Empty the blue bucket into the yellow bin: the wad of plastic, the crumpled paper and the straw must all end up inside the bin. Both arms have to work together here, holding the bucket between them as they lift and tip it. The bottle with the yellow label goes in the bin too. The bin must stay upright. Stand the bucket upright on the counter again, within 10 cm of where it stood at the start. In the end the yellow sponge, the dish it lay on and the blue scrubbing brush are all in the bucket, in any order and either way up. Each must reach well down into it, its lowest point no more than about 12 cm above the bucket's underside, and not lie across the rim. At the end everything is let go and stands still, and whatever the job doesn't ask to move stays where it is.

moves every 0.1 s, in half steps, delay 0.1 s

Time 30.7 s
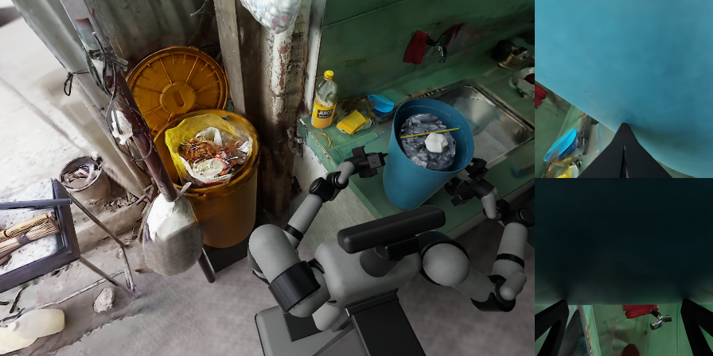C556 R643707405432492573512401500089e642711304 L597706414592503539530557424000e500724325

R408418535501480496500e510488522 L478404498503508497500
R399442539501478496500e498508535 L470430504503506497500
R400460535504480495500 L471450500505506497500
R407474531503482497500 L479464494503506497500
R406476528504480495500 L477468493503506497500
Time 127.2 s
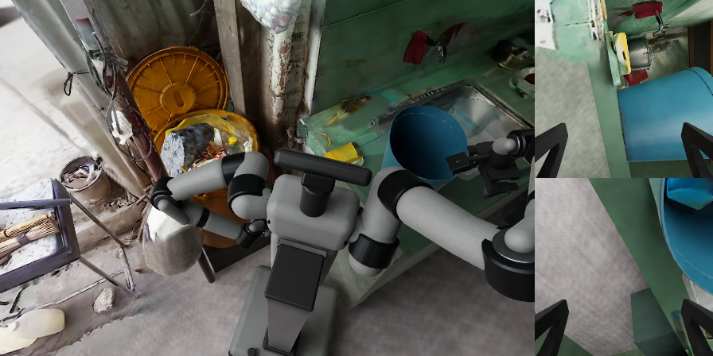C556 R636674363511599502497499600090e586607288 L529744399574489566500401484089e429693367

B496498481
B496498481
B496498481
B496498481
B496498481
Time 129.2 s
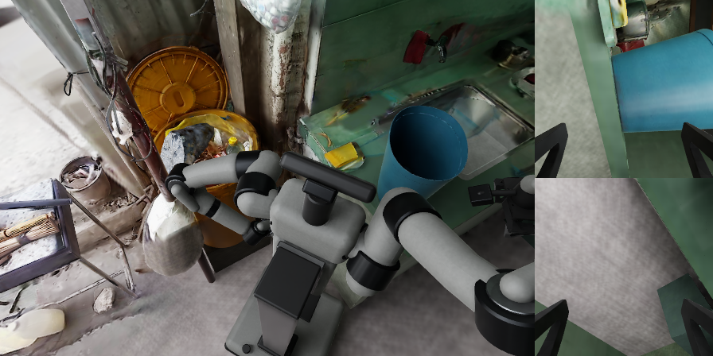C556 R640674338511599500515499599090e578607272 L542744392585489552497401484089e437693379

hold
L506498524496496500500
L512496548493490499500
L518490568492486498500
L521486570490486494500
L520490564491488496500
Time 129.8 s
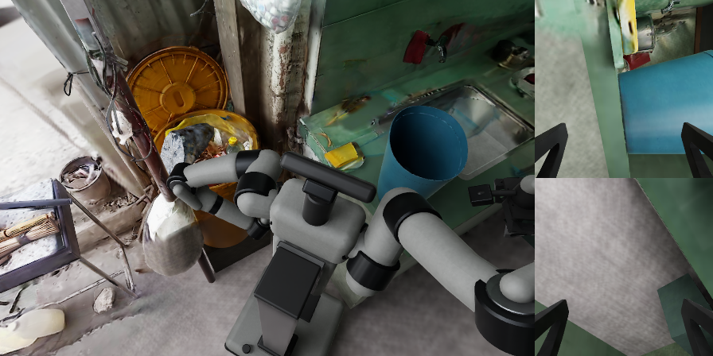C556 R640674338511599500515499599090e578607272 L543745402580493559499401489089e438694380

L522490563491490496500
L524488562489490497500
L522486559492490498500
L518488534495494496500
L519492524
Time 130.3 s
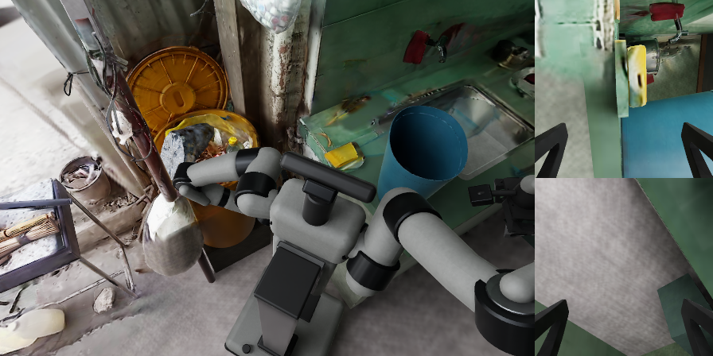C556 R640674337511599500515499599090e578607272 L547744418574496567499400496089e441696383

L521496523
L521494527499500498500
L516500521
L513502516498498501500
L512500514
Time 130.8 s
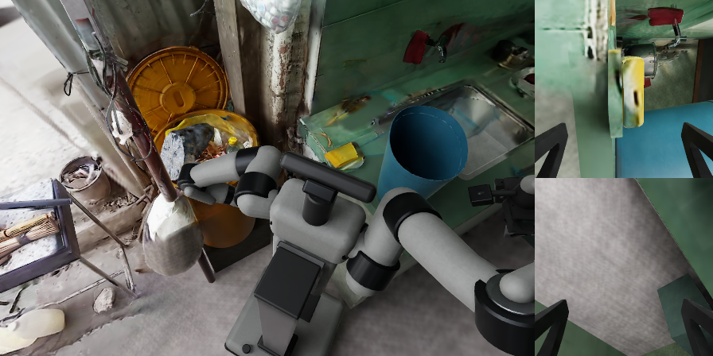C556 R640674337511599500515499599090e578607272 L552743423573496568497400497089e444699384

L510498515
L508500516
L507500514
L507500510e502512492
L506500506e500510491
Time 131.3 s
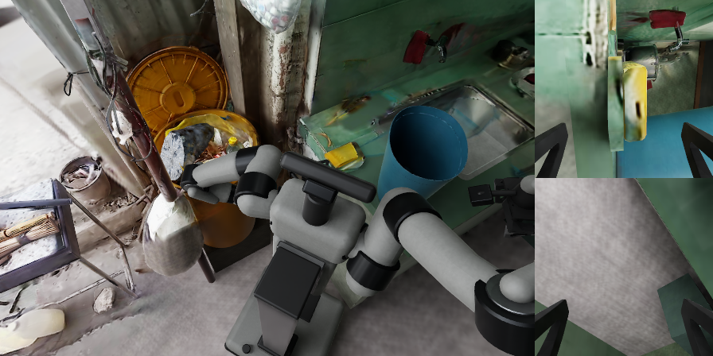C556 R640674337511599500515499599090e578607272 L554743426573496569497400497089e445701384

L503502496
L503502489
L503500494
L503500494
L503498496
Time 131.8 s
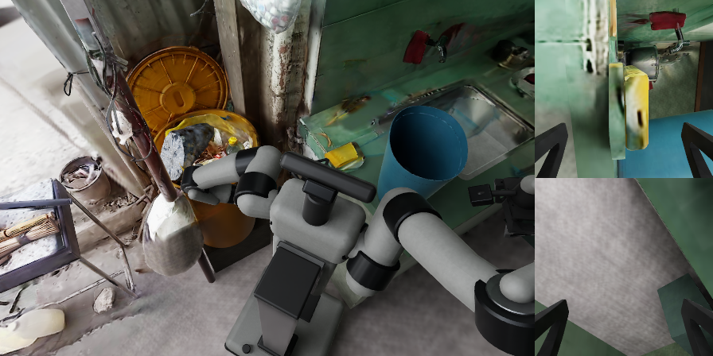C556 R640674337511599500515499599090e578607272 L554743427572496569498400497089e445702383

hold
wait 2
L504496503497500499500
L508492507
L510488510
L511486512
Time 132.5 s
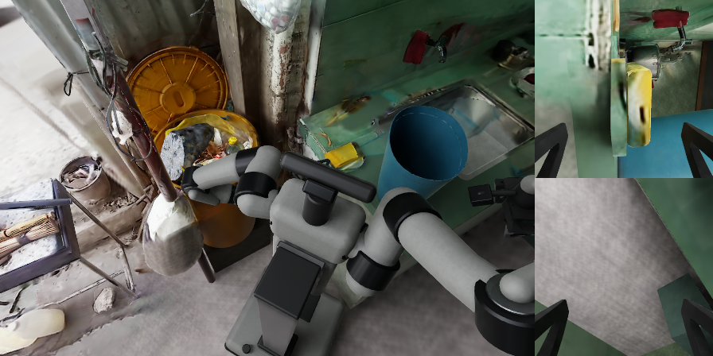C556 R640674337511599500515499599090e578607272 L555743427573497568498400498089e445702383

L512486514
L512486514
L510488515e504510495
L507490514e503512494
L507494510
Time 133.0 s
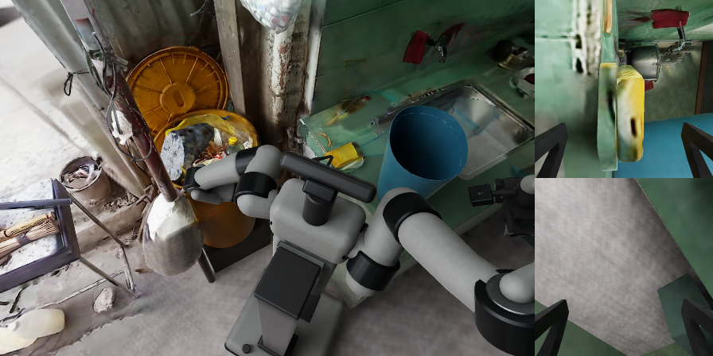C556 R640674337511599500515499599090e578607272 L557741430573497569498400498089e447703384

L510498506
L511498512
L510498515
L509498518
L506498515
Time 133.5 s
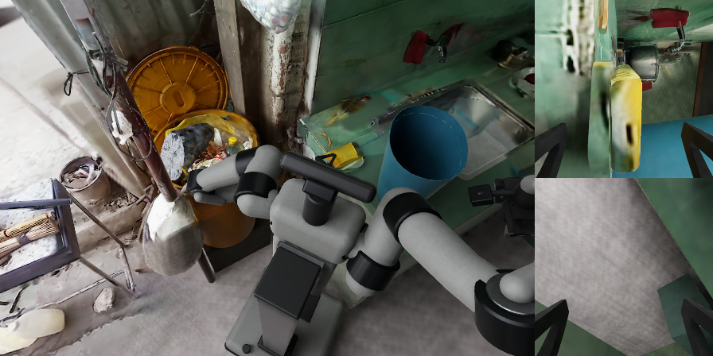C556 R640674337511599500515499599090e578607272 L560740431573497568496400499089e448706384

L506498515
L507500517e508514494
L509498518e510516493
L506502511
L506506506
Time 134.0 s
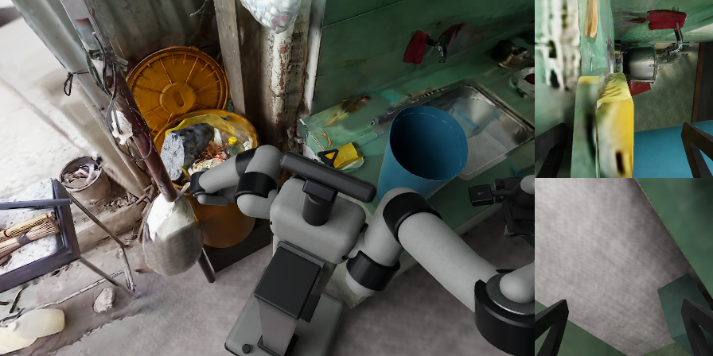C556 R640674337511599500515499599090e578607272 L563739434573496569496400498089e450708383

L500500500
L500500500500500500500
hold
L498498505
L496498502
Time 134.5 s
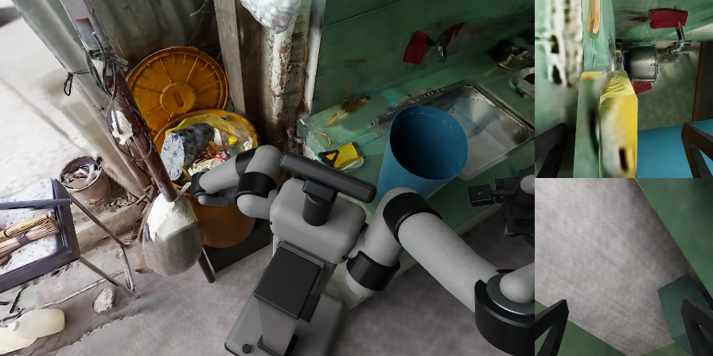C556 R640674337511599500515499599090e578607272 L563739434573496568496400498089e450708383

L495498498
L496498500
L496498502
L497496504
L497496504
L497496504
L496496505
L497496504
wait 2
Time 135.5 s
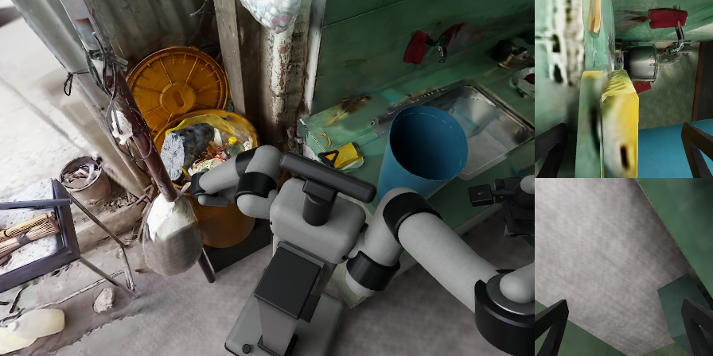C556 R640674337511599500515499599090e578607272 L563739434573496568496400498089e450708383

hold
L498498501500500500460
L500498500500500500460
L500498500500500500460
L500498500500500500460
L500498500500500500462
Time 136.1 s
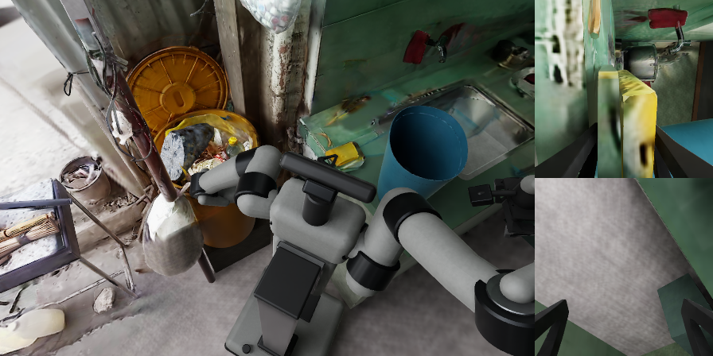C556 R640674337511599500515499599090e578607272 L563739434573496568496400498033e450708383

L500498500500500500474
L500498500500500500476
L500498500500500500476
L500498500500500500476
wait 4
L498480513506506499490
L495460525514512497490
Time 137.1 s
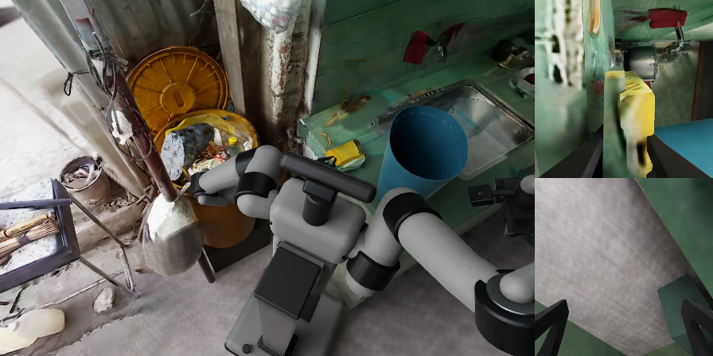C556 R640674337511599500515499599090e578607272 L563739434573496568496400498025e450707384

L493432542525520496490
L492416549528526494490
L498408551530526497490
L506408549530524502490e491450530
L517404545531524506490e500460530
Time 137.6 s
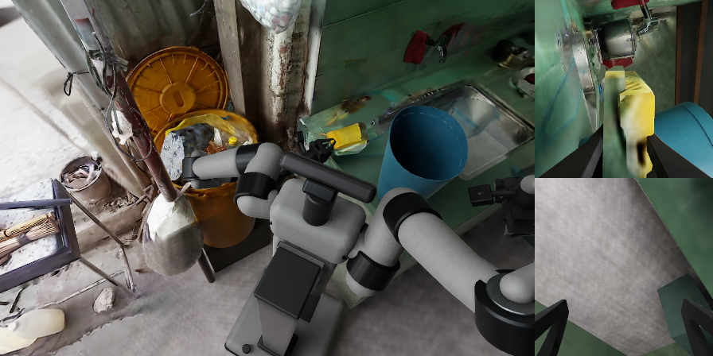C556 R640674337511599500515499599090e578607272 L562721443584480550490403479025e446695391

L523406544532524508490
L531406542533522512490
L533400546533518512490
L541392539533520512490
L546394539532520513490
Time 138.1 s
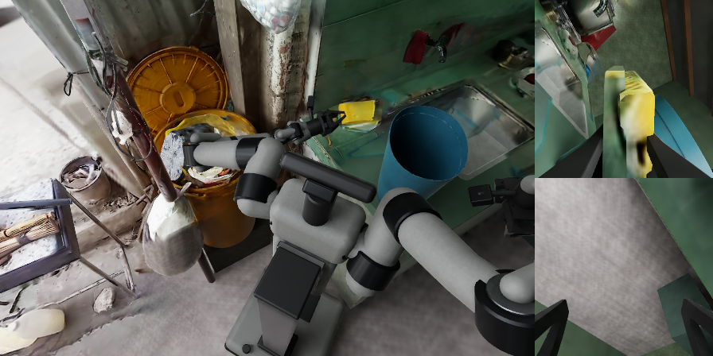C556 R640674337511599500515499599090e578607272 L569698453594477525490411456025e449686399

L547394538532518513490e547480541
L548392536532518513490e554480542
L550398526531518511490
L549402519532518513490
L548402506532518513490
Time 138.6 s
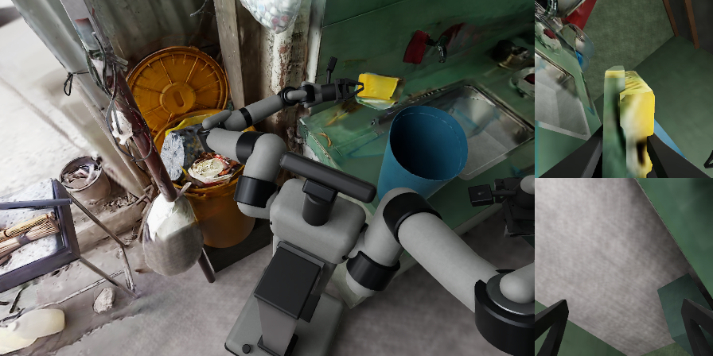C556 R640674337511599500515499599090e578607272 L581674460599486503491424435025e460678409

L547402495532520513490
L547414477530520514490
L545422469531520515490
L541440453526520515490
L535452447524518515490
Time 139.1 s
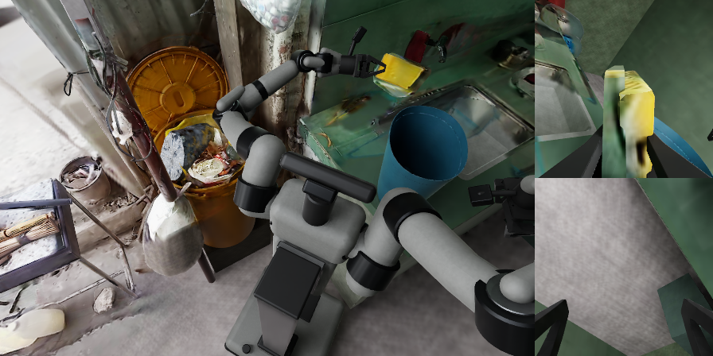C556 R640674337511599500515499599090e578607272 L592654455599501483487443419025e473665415

L526470455517514511490
L520478453515510510490e517482502
L519484442516510512490
L523484429518514513490
L517484455511508508490
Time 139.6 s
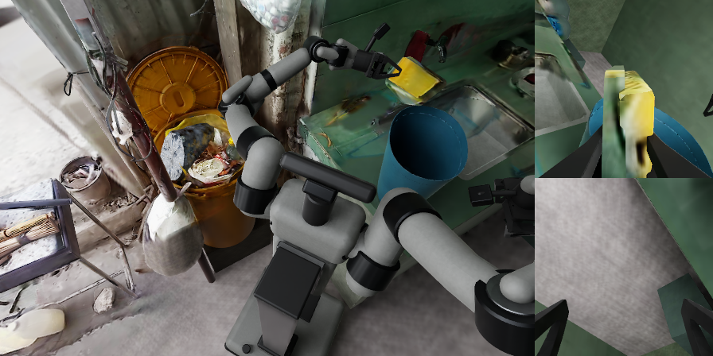C556 R640674337511599500515499599090e578607272 L597649441595515473482453413025e477658416

L516492458511506508490
L517502446514510513490
L521502425516514517490
L516490453511508508490
L515498456512510510490
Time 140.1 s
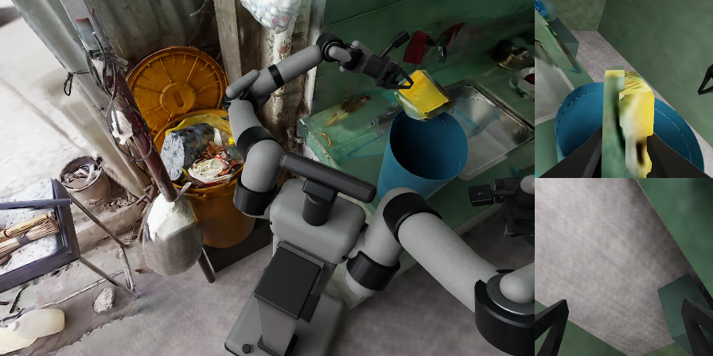C556 R640674337511599500515499599090e578607272 L601648427590527466478461411025e481653416

L518514448514512518490
L521512441516514517490
L523512445517514516490e538484500
L521528446518516522490e546484498
L518522457511512517490
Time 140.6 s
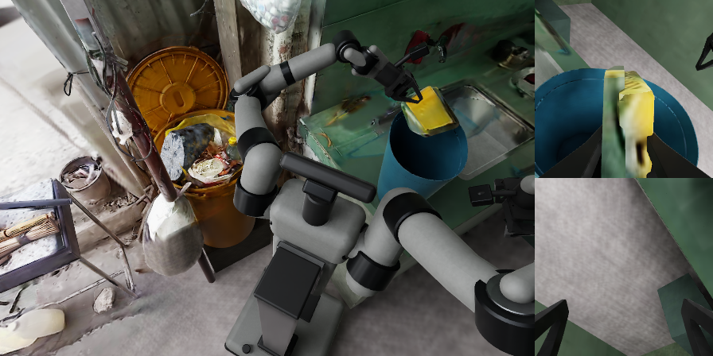C556 R640674337511599500515499599090e578607272 L605653415581544461474469409025e487649416

L519526463511514517490
L520546474515514524490
L516536483511510517490
L517534477510512515490
L517550484513512520490
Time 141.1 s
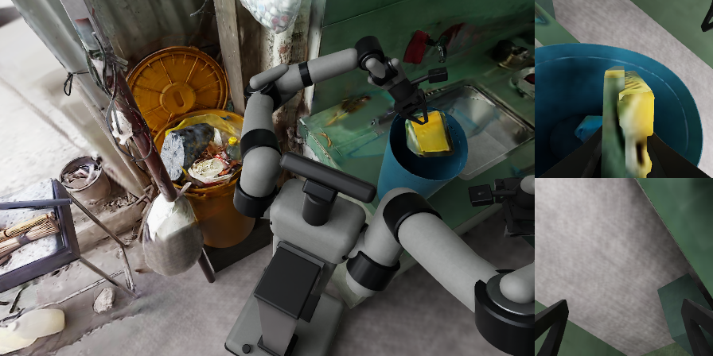C556 R640674337511599500515499599090e578607272 L609662405567560457466474410025e497645414

L513548491510508519490
L515544485509510518490
L517552493515510519490
L516554492513510520490
L517554493513510516490
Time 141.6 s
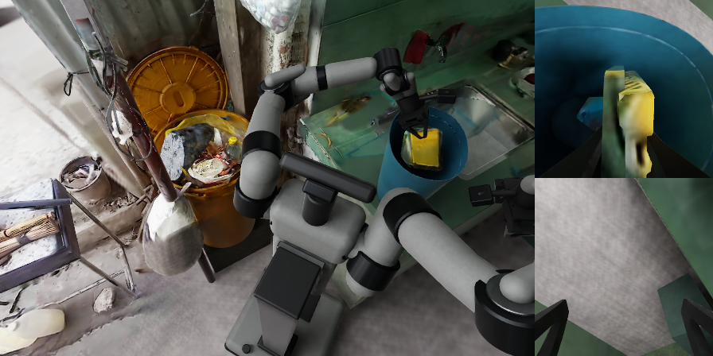C556 R640674337511599500515499599090e578607272 L612677402551575459462477410025e506642412

L518556504516508514490
L516562505516508514490
L513536500511504508490
L512524505508502502490
L512526514510502502490
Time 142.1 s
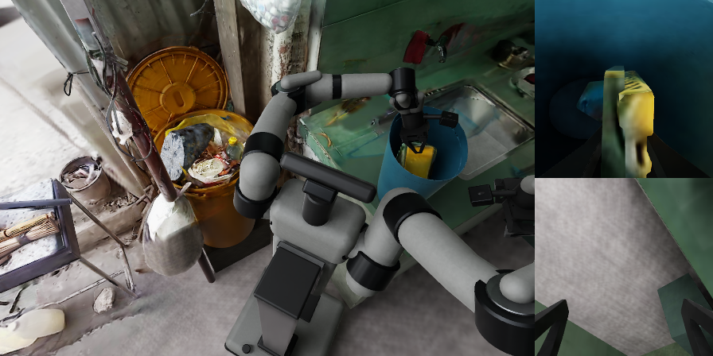C556 R640674337511599500515499599090e578607272 L614690402539585465458482411025e513642409

L509532518510500502490
L508524511509500500490e508516502
L510518510508500498490e508516502
L506516508504500500490
L506514503505502502490
